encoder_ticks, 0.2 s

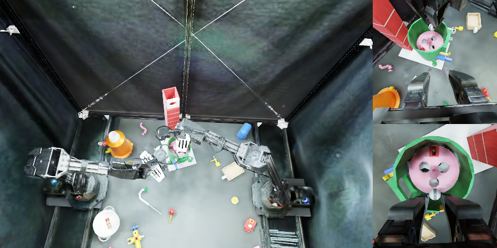R joints -25 32 -32 1 91 -20, 207 -10 156, -1 -2 -100, 100 -9 -1, 17. L joints 4 -8 36 48 35 -71, 116 85 147, 45 -50 -74, -76 -65 -2, 34. Camera -207 7 1226, 44 -2 -90, 4 -100 4
1761,2411,1680,2061,3080,1826,17,2088,1957,2459,2593,2441,1243,34

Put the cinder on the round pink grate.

1767,2393,1725,2063,3035,1830,0,2088,1975,2470,2594,2438,1246,34
